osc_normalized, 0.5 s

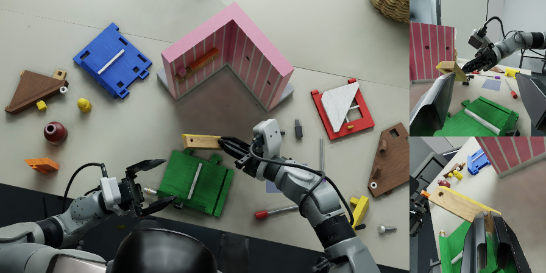R 292 -26 85, 37 87 -33, 67 -49 -55, 5. L 189 65 121, 49 -83 28, -87 -49 6, 67. Camera 77 -32 936, 25 5 -97, 20 -98 0

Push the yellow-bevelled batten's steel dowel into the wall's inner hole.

[-0.229, 0.093, 0.116, 0.471, 0.211, 0.074, 1.00, 0.000, 0.000, 0.000, 0.000, 0.000, 0.000, -0.60]
